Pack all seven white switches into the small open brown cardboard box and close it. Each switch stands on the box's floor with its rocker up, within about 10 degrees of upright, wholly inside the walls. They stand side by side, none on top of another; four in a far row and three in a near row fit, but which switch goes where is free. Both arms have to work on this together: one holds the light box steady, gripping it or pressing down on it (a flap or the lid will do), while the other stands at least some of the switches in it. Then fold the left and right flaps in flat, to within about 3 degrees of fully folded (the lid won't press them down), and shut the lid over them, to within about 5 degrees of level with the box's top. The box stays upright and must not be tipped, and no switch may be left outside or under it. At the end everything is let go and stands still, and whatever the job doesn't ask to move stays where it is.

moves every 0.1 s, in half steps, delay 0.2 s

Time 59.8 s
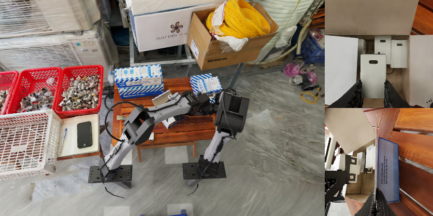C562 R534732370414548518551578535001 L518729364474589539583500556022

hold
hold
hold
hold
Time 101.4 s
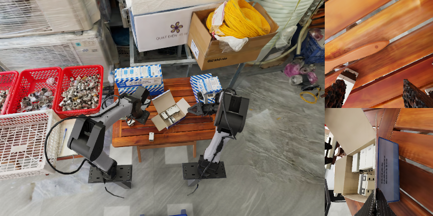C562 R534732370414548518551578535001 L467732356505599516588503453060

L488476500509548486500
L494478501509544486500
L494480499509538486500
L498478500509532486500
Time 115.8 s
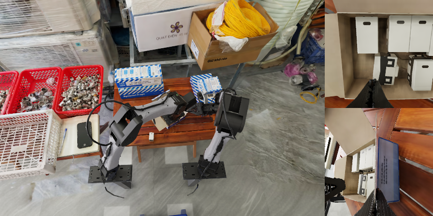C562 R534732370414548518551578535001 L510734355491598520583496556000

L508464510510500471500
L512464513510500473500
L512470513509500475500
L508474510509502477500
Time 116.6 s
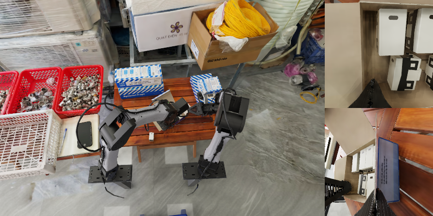C562 R534732370414548518551578535001 L507738352500597522581487557000

L514458513506502483500
L512460513505502485500
L512460513505502487500
L510460512505502487500
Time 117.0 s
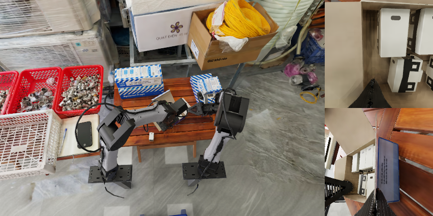C562 R534732370414548518551578535001 L507739352502597523581485557000

L510464510506504489500
L509474508504504493500
L507488504
L504498503
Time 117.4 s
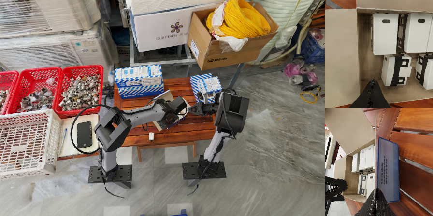C562 R534732370414548518551578535001 L508734354507597525580480556000

L504498503
L504498503
L504498503
hold
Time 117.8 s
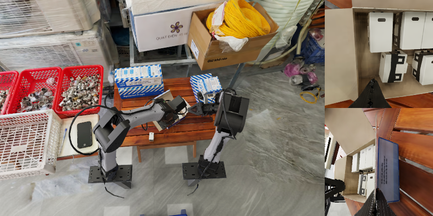C562 R534732370414548518551578535001 L508734354508597525581479555000

hold
L498504500
L498506500
L498506500
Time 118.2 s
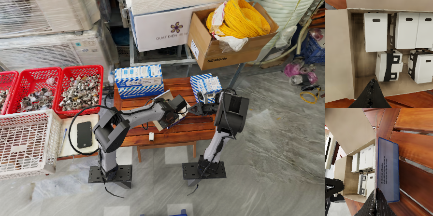C562 R534732370414548518551578535001 L509733354508596525580478555000

L498506500
L498518502
L498530502
L498542502
L496556499
L493562496
L491562494
L493548496
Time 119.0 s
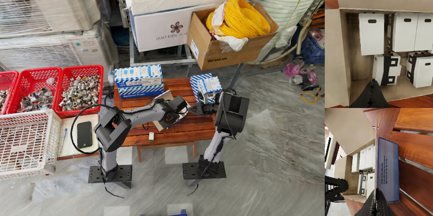C562 R534732370414548518551578535001 L509737355509596526580478555000

L495540497
L498534500
L500532500
L505528503
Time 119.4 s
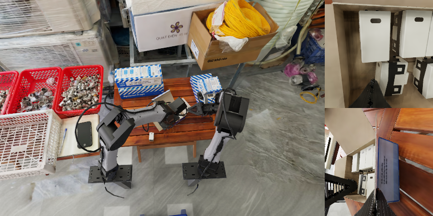C562 R534732370414548518551578535001 L510740355509596526580477555000

L515522505
L523518509
L523516507
L514516501
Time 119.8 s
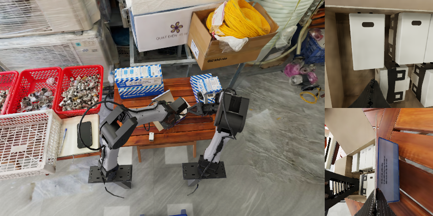C562 R534732370414548518551578535001 L512741358509596526580478556000

L513514498
L511514498
L511514498
L509516498
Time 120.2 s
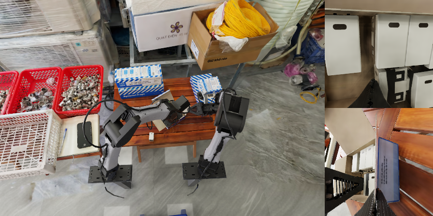C562 R534732370414548518551578535001 L515741360510596527580476555000

L507516495495500505500
L507516495
L507514495
L509514498
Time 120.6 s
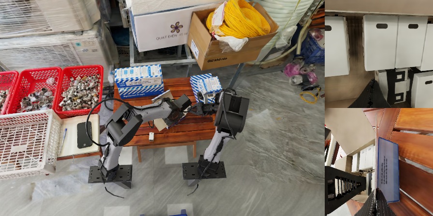C562 R534732370414548518551578535001 L516742361508596526580478556000

L509512496
L509512496
L509512498
L509512496
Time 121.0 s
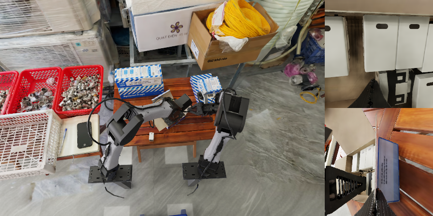C562 R534732370414548518551578535001 L516742361507596525580479556000

L509512496
L509510498
L509508498
L509508498
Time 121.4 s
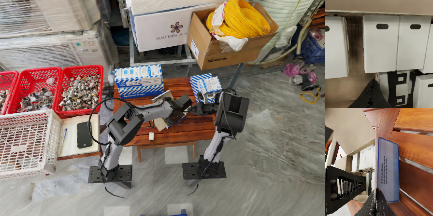C562 R534732370414548518551578535001 L516742361507597525580480556000

L509508498
L507506497
L507506497
L507504495
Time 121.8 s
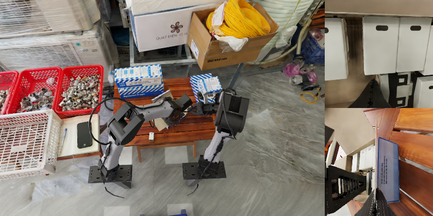C562 R534732370414548518551578535001 L516743361506597525580480556000

L507504495
L507504497
L507504497
L507504497
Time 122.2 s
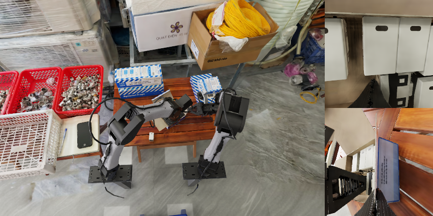C562 R534732370414548518551578535001 L516743361506596526581480556000

L507504495
L507504497
L507504497
L507504497
L511504496
L517504497
L517502497
L518502500
L519502498
L519502498
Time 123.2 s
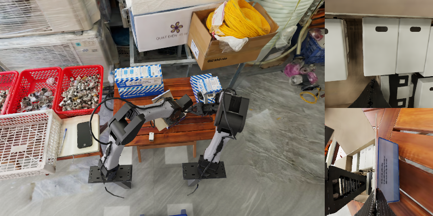C562 R534732370414548518551578535001 L516743361504596526581481556000

L519502498499500494500
L519502498499500494500
L519498498499502494500
L519494498499502494500
L517490497499502494500
L517486497499502494500
L517482497499502494500
L519478498499502494500
L519476498499502494500
L520472500499502494500
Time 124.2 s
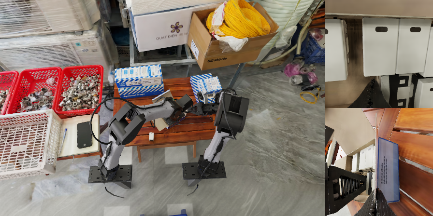C562 R534732370414548518551578535001 L516743361504597526581482556000

L522470501500502492500
L526468503500502492500
L528466504502502490500
L531464506502502490500
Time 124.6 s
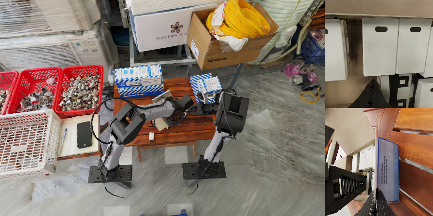C562 R534732370414548518551578535001 L516743361503597525581483556000

L535462509502502488500
L538462512502502488500
L542462515505500487500
L545462517505500485500
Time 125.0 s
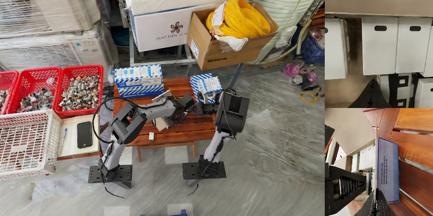C562 R534732370414548518552578535002 L516743361501597523581486557000

L547460520508500483500
L547460520508502481500
L545450519508502481500
L545440519510502480500
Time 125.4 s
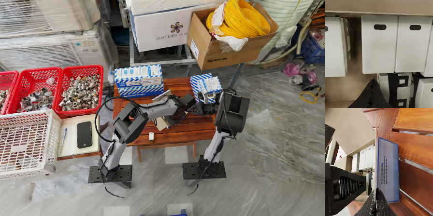C562 R535732370414548519552578535002 L516743361498598522581489557000

L543422519510502480500
L541410521510500480500
L539414520511500478500
L536424526511500478500
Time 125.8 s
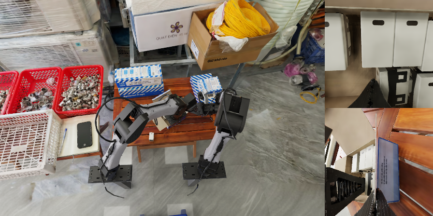C562 R535732370414548519552578535001 L517740360498598520582490556000

L533434527513498478500
L533434529513498478500
L531436529515498479500
L530438531515500479500
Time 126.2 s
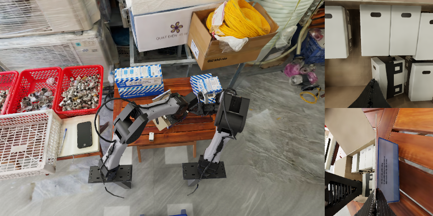C562 R535732370414548519552578535001 L518739359498598519582491556000

L528442530515500479500
L529446528514500480500
L523454527512500482500
L500474512505498495500
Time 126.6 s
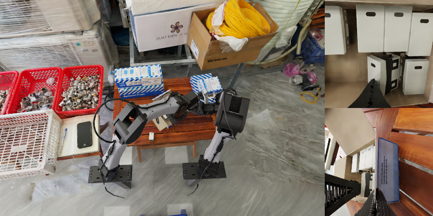C562 R535732370414548519552578535001 L522734362505597523581483556000

L464506488493498513500
L457524479490500518500
L457526479490500520500
L459524479490500518500
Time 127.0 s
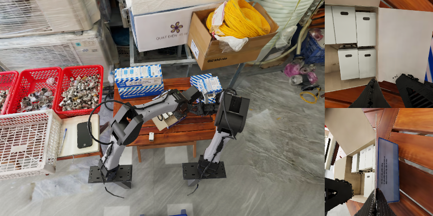C562 R535732370414548519552578535001 L528728365516594529579470554000

L463522482491498516500
L468518485493498515500
L477512493496498511500
L486508499499500506500
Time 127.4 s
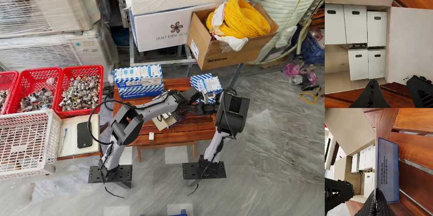C562 R535732370414548519552578535001 L525730363511596526580476555000

L491506502
L495504503
L499500504
L501498504
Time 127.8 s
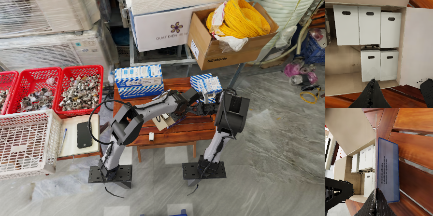C562 R535732370414548519552578535001 L523731362508596525580479556000

hold
hold
hold
hold
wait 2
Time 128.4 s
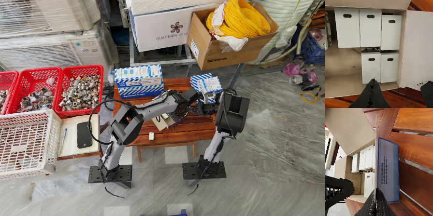C562 R535732370414548519552578535001 L523731363508596525581479555000

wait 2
L500478500
L498456498
L475450481501512504500
L452446466503524507500
L454454466503524507500
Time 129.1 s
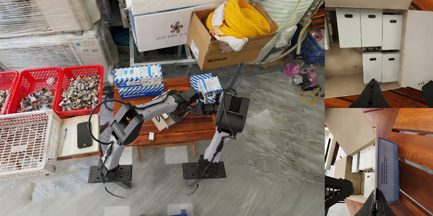C562 R535732370414548519552578535001 L522730362507597525581480554000

L441474457500528510514
L438494455499532514513
L440504455499528514510
L443498458502532511514
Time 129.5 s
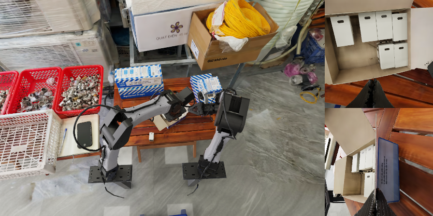C562 R535732370414548519552578535001 L513724356507597524589483543013

L445496460504534509514
L450498465502532509508
L452500466505532507515
L452504468505534507515
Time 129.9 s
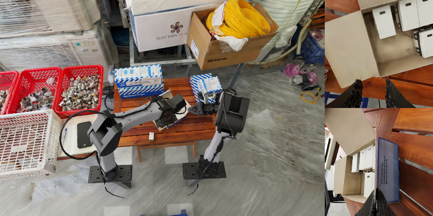C562 R535732370414548519552578535001 L502725347503598522595491529026

L452508466505532507508
L461508474505530505506
L471510480505526505506
L477512485504522503500
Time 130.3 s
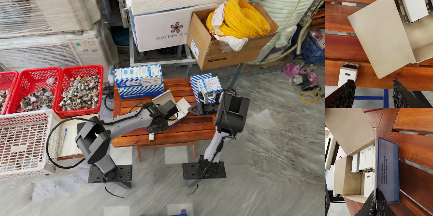C562 R535732370414548519552578535001 L493727341502598522599495514043

L484510489504518503500
L487506491504516501500
L495502497504512499500
L498504498504510499500
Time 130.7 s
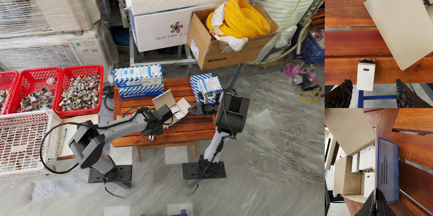C562 R535732370414548519552578535001 L488729337500598521600499504046

L500506500504508499500
L498510498502508498500
L498510498502508498500
L500508498505508497500
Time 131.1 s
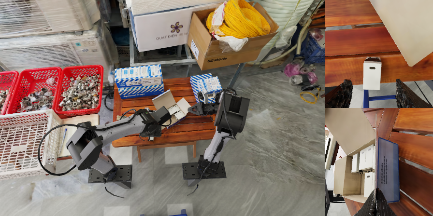C562 R535732370414548519552578535001 L486731336500598522600501499046

L504504501505506497500
L505500503503504496500
L509496506
L509496506
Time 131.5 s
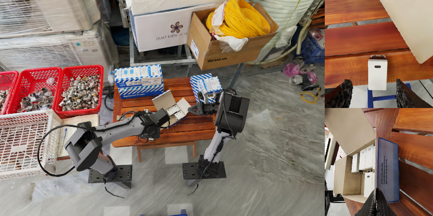C562 R535732370414548519552578535001 L485732335500598522600501496046

L509496506
L509496504
L509498504
L507498504
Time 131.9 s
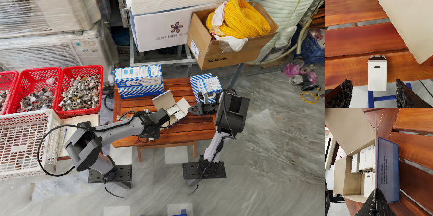C562 R535732370414548519552578535001 L485732336500598522600501496046

L506498501
L504498501
hold
hold
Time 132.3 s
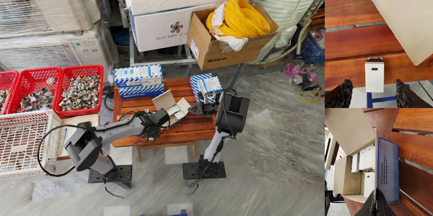C562 R535732370414548519552578535001 L486732336501597523600500496046

L502514498
L500530498
L498530498
L497526495
L498516498
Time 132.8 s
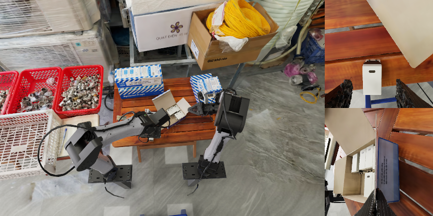C562 R535732370414548519552578535001 L486734336502597524600499496046

L498514498
L495516495
L495516495
L493528494
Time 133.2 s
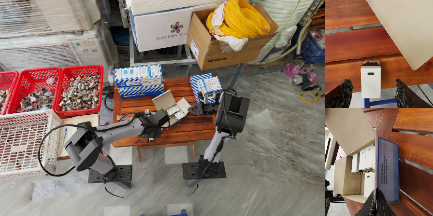C562 R535732370414548519552578535001 L487734337503597525600498496046

L495538495
L497540495
L500534498
L504520503
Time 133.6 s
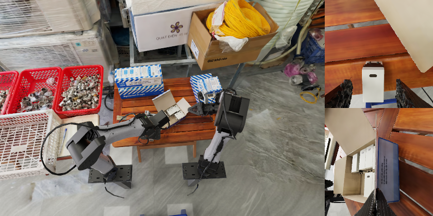C562 R535732370414548519552578535001 L485738336501597523600500496046

L504512503
L504508501
L500506500
L498508498
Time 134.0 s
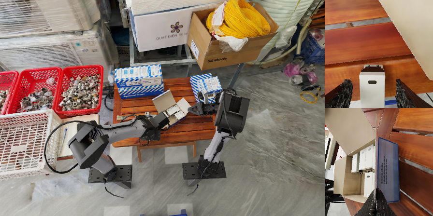C562 R535732370414548519552578535001 L486740336502597524600499496046

L496506497
L496504497500500502469
L498502498500500500469
L500500500500500500484
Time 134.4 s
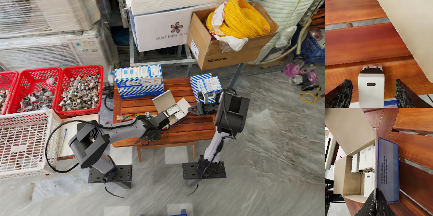C562 R535732370414548519552578535001 L486741336502597523600499496032

L500500500500500500494
L500500500500500500494
L500500500500500500494
L498472498500494500504
L496446497500490500500
L502406502500476498500
L506370509503462496500
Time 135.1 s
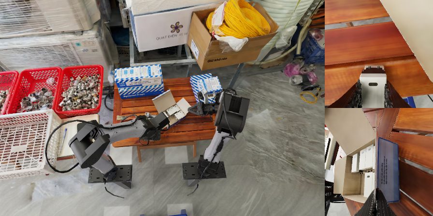C562 R535732370414548519552578535001 L485740336501597522600500496022

L524378523503456496500
L528406530502454502500
L528440530496456507500
L532472535494458511500
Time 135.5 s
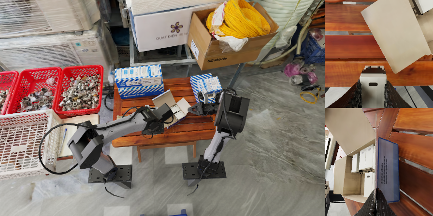C562 R535732370414548519552578535001 L492723342503597525599493514022

L537482538496458509500
L542482543498458508500
L540488543499460506500
L533494537499464506500
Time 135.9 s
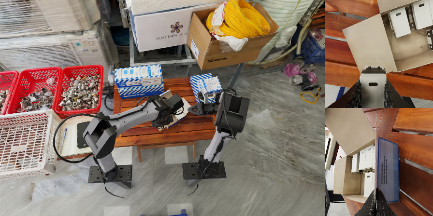C562 R535732370414548519552578535001 L501721349496597522595496532022

L523498527498468508500
L516498520500474508500
L509494516500478508500
L500492508500484508500
